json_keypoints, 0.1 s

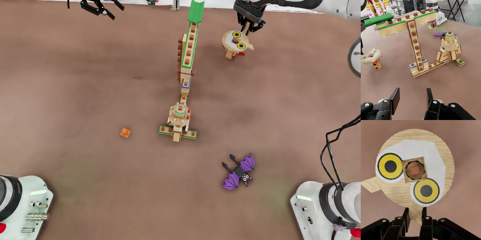R 725 -308 105, -1 1 -100, 66 75 0, 22. L 615 222 277, -40 -75 -52, -82 55 -16, 46. Camera 5 1 790, 37 -2 -93, 2 -100 3
{"right": {"points": [725.6, -308.7, 225.0, 710.7, -323.8, 105.1, 738.7, -292.0, 105.0]}, "left": {"points": [663.4, 312.1, 339.6, 588.2, 240.0, 271.4, 642.3, 203.6, 282.3]}}

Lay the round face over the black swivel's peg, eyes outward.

{"right": {"points": [727.0, -307.8, 218.7, 719.8, -314.6, 98.7, 733.0, -299.6, 98.7]}, "left": {"points": [663.4, 312.1, 339.7, 588.1, 240.2, 271.4, 642.5, 203.6, 282.3]}}
